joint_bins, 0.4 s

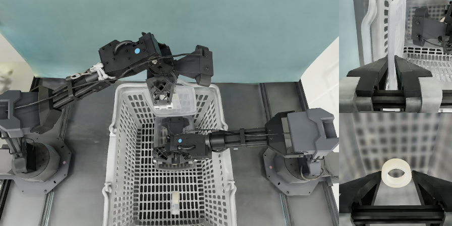R joints -3 25 3 0 62 86, 18 -25 38, 0 -1 -100, 3 -100 1, 41. L joints 16 24 -49 7 103 17, 158 7 320, 17 -15 -97, -99 -3 -16, 4. Camera -142 8 840, 40 -2 -92, 0 -100 2

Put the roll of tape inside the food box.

128 129 129 128 126 128 136 128 128 128 128 128 128 0
